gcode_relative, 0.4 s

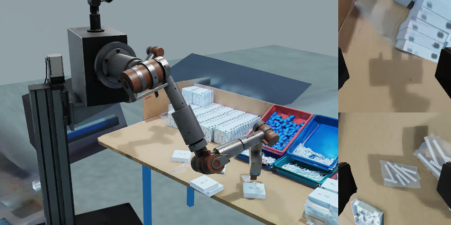R 658 -357 62, 23 36 -90, -48 -77 -43, 71. L 569 459 192, 26 2 -96, 64 -75 16, 72. Base. Camera -327 -1639 910, 38 86 -34, 91 -41 0

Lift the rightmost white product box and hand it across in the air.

T1 G91 G1 X-9.2 Y-18.7 Z-17.9 A0.3 B0.6 C-2.7 S71.9
T2 G91 G1 X0.0 Y0.0 Z0.0 A0.0 B0.0 C0.0 S71.3
